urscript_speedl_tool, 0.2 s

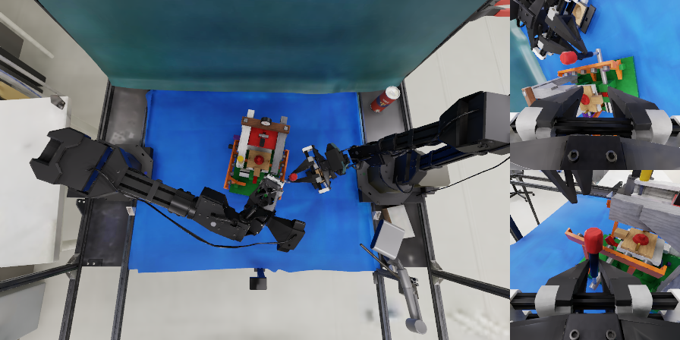R 138 687 119, -91 28 -30, -32 -3 95, 12. L 62 618 61, 40 82 41, -39 56 -73, 36. Camera 801, 2 98 21, 100 -2 0

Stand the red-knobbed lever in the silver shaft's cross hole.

speedl(in_tool([-0.008, 0.002, 0.002, 0.00, 0.00, 0.00]), a=5) # right
rq_move(255) # right
speedl(in_tool([0.000, 0.000, 0.000, 0.00, 0.00, 0.00]), a=5) # left
rq_move(113) # left
